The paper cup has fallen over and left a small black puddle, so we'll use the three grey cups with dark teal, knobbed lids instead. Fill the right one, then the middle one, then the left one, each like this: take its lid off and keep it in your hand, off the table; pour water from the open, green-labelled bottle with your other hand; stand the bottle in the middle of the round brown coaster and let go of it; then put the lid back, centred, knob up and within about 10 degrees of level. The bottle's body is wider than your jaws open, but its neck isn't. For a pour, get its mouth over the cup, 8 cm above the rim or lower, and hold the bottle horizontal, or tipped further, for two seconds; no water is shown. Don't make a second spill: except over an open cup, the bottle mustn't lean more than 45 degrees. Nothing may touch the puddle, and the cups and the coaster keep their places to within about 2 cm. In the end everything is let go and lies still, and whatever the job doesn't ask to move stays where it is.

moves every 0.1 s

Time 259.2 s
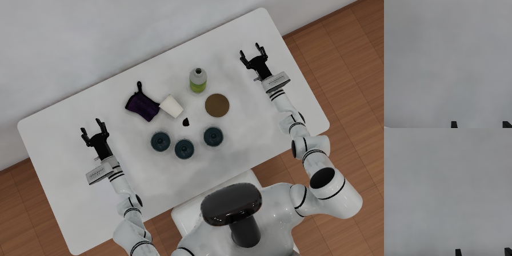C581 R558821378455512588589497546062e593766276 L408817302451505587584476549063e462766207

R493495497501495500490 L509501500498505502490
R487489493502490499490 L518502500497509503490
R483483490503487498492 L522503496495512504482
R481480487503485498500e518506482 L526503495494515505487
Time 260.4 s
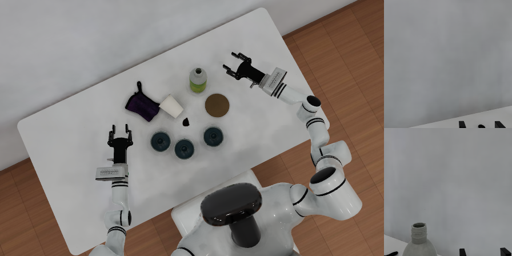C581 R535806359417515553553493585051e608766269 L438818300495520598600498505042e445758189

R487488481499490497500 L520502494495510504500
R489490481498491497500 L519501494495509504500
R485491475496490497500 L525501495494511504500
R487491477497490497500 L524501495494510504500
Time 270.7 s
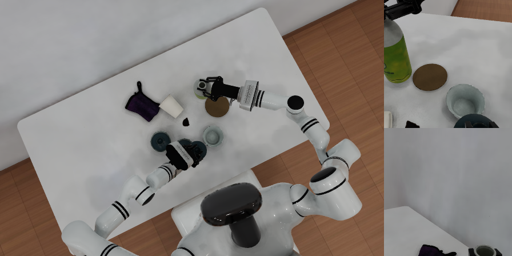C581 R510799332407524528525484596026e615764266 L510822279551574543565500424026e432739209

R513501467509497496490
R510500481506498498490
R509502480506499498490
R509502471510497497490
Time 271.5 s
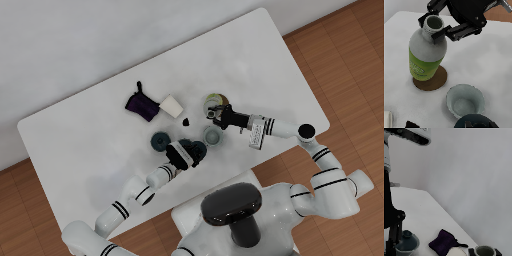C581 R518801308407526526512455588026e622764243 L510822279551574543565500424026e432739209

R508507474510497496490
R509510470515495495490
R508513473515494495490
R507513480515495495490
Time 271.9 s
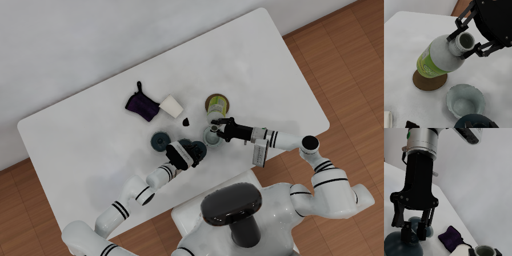C581 R521805298407527524502437578026e621763234 L510822279551574543565500424026e432739209

R504514490515495494490
R502514497515495494490
R500512501516495495490
R499512501515494495490
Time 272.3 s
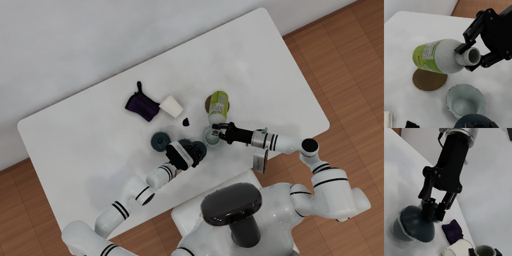C581 R522811296407530524489419558026e618764232 L510822279551574543565500424026e432739209

R498512501515494495490e501502508
R498512501516494495490e501501508
R500513501515495494490
R501513502516495494490
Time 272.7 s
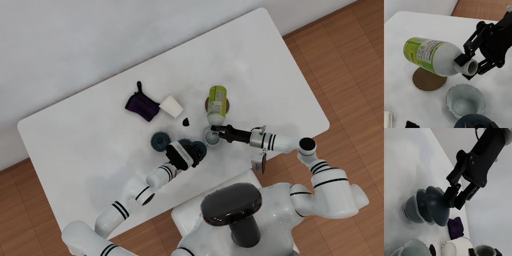C581 R522817296408532523477409535026e618765234 L510822279551574543565500424026e432739209

R499512502516494494490
R498512501515494495490
R498510500516494495490
R498511500515495495490e501501505
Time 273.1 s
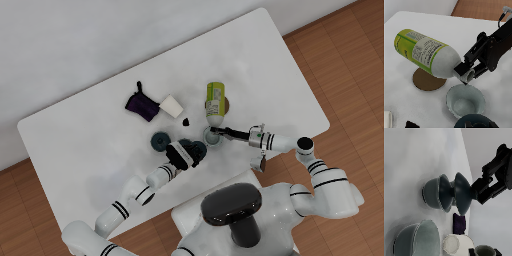C581 R522821296409534523468406509026e615766235 L510822279551574543565500424026e432739209

R498506500509497497490e504499506
R501507502506498497490
R501507502509497496490
R500507501510496497490
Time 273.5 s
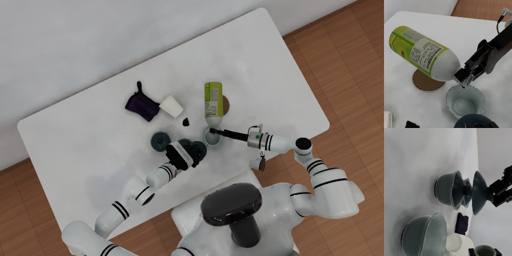C581 R522824296409535523463407498026e616766236 L510822279551574543565500424026e432739209

R499504501506497498490
R498504500505498498490
R498505500509497497490
R499505500507498498490e504499505
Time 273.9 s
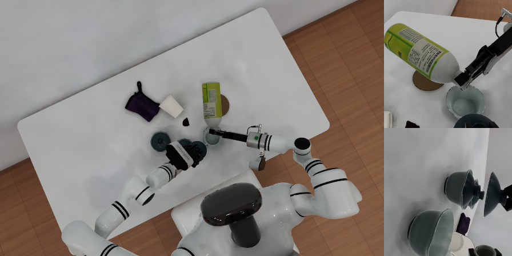C581 R521826296410536523460410484026e614767236 L510822279551574543565500424026e432739209

R500503500e506498506
R502502502
R502501502
hold
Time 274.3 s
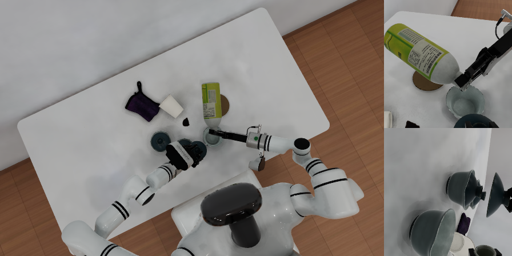C581 R522827296410536523460410483026e616767238 L510822279551574543565500424026e432739209

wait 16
R500497500495501501490
R500493500490502503490
R500489499487502504490
R500488499484503504490
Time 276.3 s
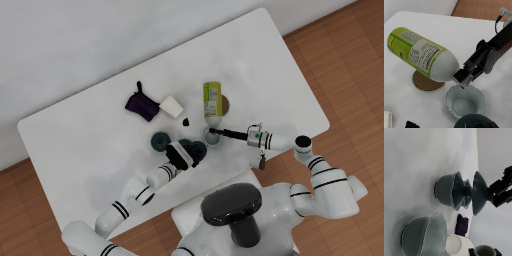C581 R521824296409535521463407497026e618766239 L510822279551574543565500424026e432739209

R501488500484503504490
R502488500484503504490
R501488499484503503490
R501488499484503503490
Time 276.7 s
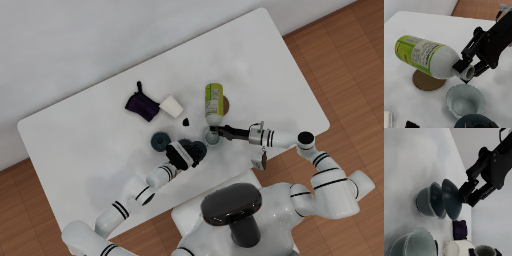C581 R521819296408535517470408524026e623763243 L510822279551574543565500424026e432739209

R501488499484503504490
R501488499484504504490
R501487498484504504490
R501487499484504503490
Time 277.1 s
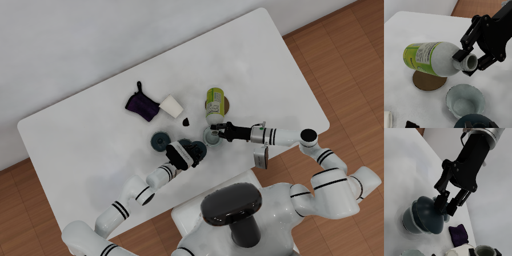C581 R522813296407533514479417552025e627760246 L510822279551574543565500424026e432739209

R501488499484504503490
R501488499484504504490
R502488500483505504490
R501487501484505503490
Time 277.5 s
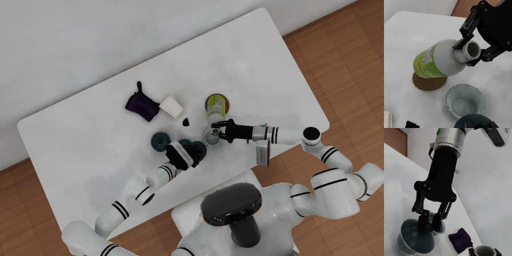C581 R522807296406531513488432573025e630757248 L510822279551574543565500424026e432739209

R502487506484505503490
R503488511484505504490
R503490517484505504490
R504491520484505503490e505492521
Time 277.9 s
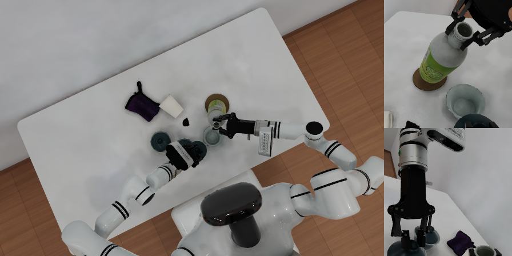C581 R522802301405528513499453588025e633755253 L510822279551574543565500424026e432739209

R504492524485505503490
R505494526484505503490
R505496529484505504490
R505497532485505504490
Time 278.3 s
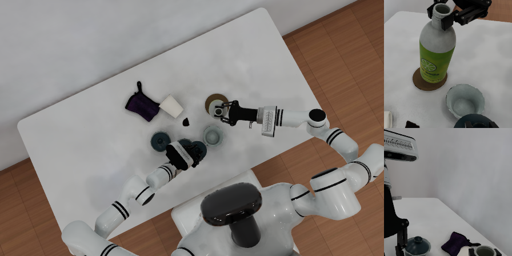C581 R524799312405526515508477597025e632753262 L510822279551574543565500424026e432739209

R505499532486505503490
R504500528488505503490
R503501522490504503490
R501500512495502501490
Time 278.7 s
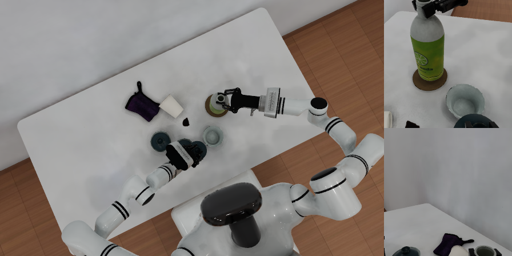C581 R526799323405525517515493599025e630752269 L510822279551574543565500424026e432739209

R500503509497501501490
R501507509496501501490
R501508509496501501490
R500505506497501501490
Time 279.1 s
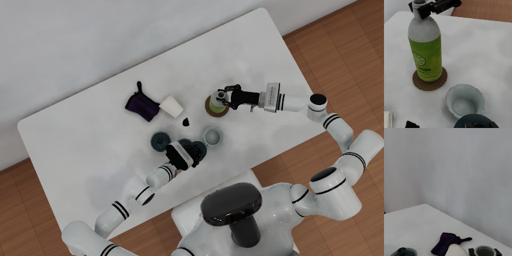C581 R526802326405525517517498599026e627753272 L510822279551574543565500424026e432739209

R500503504
R499503502
R499505501
R500507500499500501490
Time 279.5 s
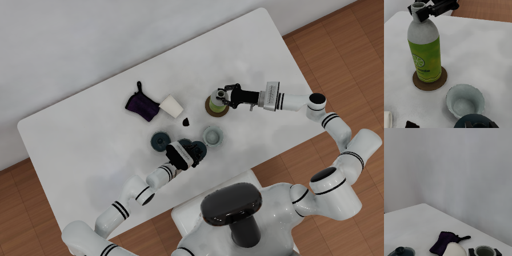C581 R526803327405525517518499598026e626754272 L510822279551574543565500424026e432739209

R500505500
R499503500
R499501500
R499501500500500500525
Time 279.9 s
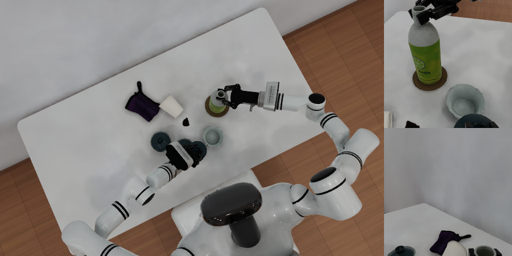C581 R526805327405525517518500598029e625755273 L510822279551574543565500424026e432739209

R500500500500500500525
R500500500500500500517
hold
hold
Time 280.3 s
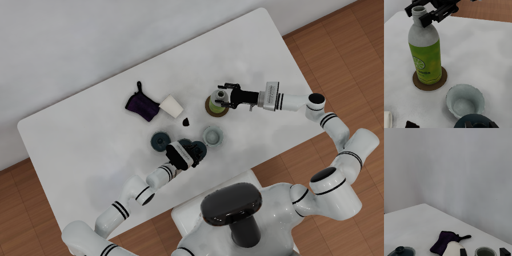C581 R526805327405524517518500598049e625755273 L510822279551574543565500424026e432739209

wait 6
R514497497 L510499509
R528493494 L519499517
R524495496 L517498513
R522496497 L518501513
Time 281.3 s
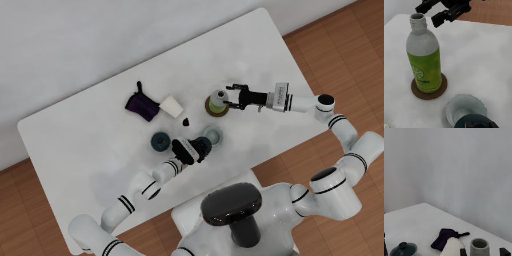C581 R534803326405524517518500598049e629752270 L515822284551574543565500424026e436742214

R525493495 L522504521
R525495496 L525502520
R513499498 L521508514
R504500499 L515514511
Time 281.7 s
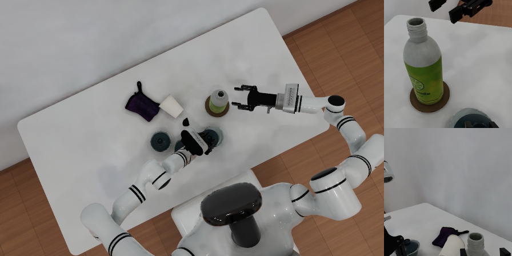C581 R541801325405525517518500598049e632750268 L522825291551575544565500424026e442746220

L513514509
L511509506
L507508503
L505509502
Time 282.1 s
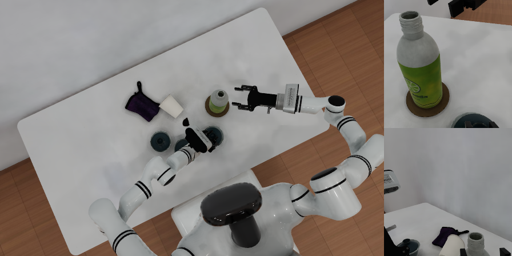C581 R541801324405525517518500598049e632750268 L525829293551574543565500424026e446748223

L503508501
L504506501
L503504501
L502505501
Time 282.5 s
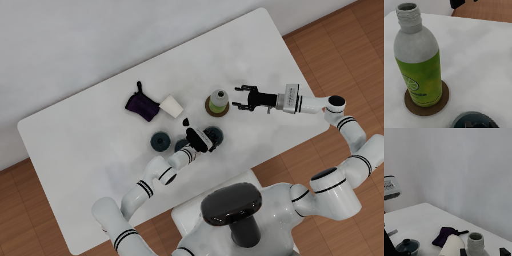C581 R541801324405524517518500598049e632750268 L525832294551574543565500424026e447749223

L501506501
L501505500
L502502500
L502502500
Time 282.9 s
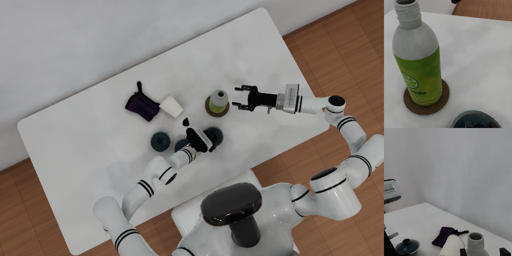C581 R541801324405524517518500598049e632750268 L525834294551574543565500424026e448750224

L501502500500500500517
L501501500500500500517
L501500500500500500512
hold
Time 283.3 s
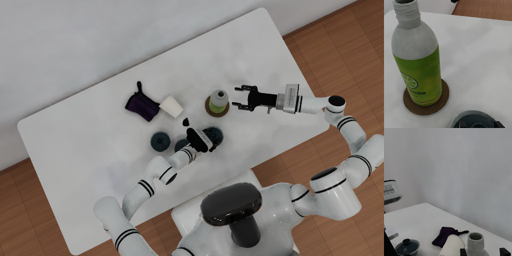C581 R541801324405524517518500598049e632750268 L526834294551574543565500424040e448750224

hold
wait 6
L495491497
L491482494
L479481489500499501500
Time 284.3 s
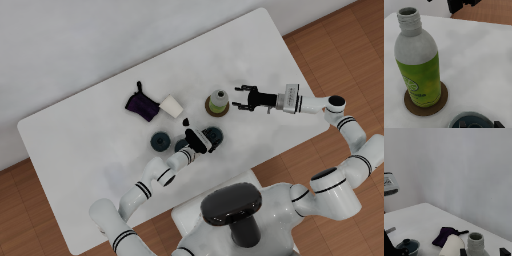C581 R541801324405524517518500598049e632750268 L525830293552574543565499424041e446748222

L471485484499498502500
L467488484499497502500
L467491484499496502500
L465495482499496502500
